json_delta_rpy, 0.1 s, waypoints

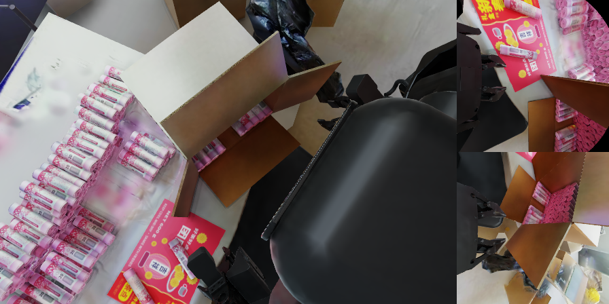R 98 -298 152, 64 3 -77, 6 -100 1, 49. L 131 160 50, 39 -20 -90, -33 -94 6, 49. Camera 171 50 946, 10 -16 -98, -84 -55 0

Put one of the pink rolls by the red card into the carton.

{"right": {"position": {"x": -0.6, "y": -0.4, "z": -0.3}, "rotation": {"roll": 0.3, "pitch": -0.5, "yaw": -0.5}, "grip": 0.48}, "left": {"position": {"x": 37.6, "y": 41.7, "z": 5.7}, "rotation": {"roll": -1.2, "pitch": -7.4, "yaw": 0.5}, "grip": 0.48}}
